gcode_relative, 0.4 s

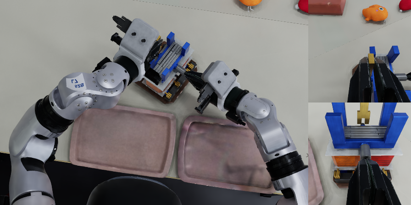R 358 -52 93, 45 81 -37, 87 -48 0, 0. L 396 21 160, 76 -42 -49, -47 -88 1, 6. Camera 84 -18 916, 24 3 -97, 14 -99 0

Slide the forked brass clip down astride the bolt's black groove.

T2 G91 G1 X-1.6 Y-2.1 Z-1.4 A0.0 B0.0 C0.0 S0.0
